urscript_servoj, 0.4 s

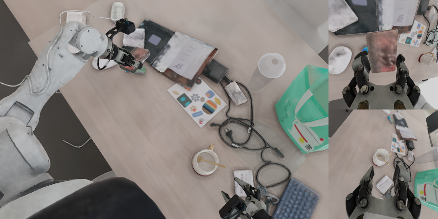R joints -25 -26 8 -103 -69 -40 -13, 375 -94 178, 7 86 -50, 92 14 37, 56. L joints 90 -53 -112 -95 27 4 -75, 396 457 118, 48 -24 -84, 24 -89 39, 75. Camera 200 10 1035, 18 24 -95, 79 -61 0
servoj([-0.4278, -0.4602, 0.1373, -1.7891, -1.2012, -0.6951, -0.2256]) # right
rq_move(137) # right
servoj([1.5793, -0.9198, -1.9585, -1.6652, 0.4646, 0.0614, -1.3064]) # left
rq_move(97) # left

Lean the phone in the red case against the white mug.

servoj([-0.3414, -0.4408, 0.1674, -1.8494, -1.3317, -0.7546, -0.2512]) # right
rq_move(139) # right
servoj([1.6101, -0.9015, -1.9018, -1.7245, 0.3260, -0.0278, -1.2917]) # left
rq_move(184) # left
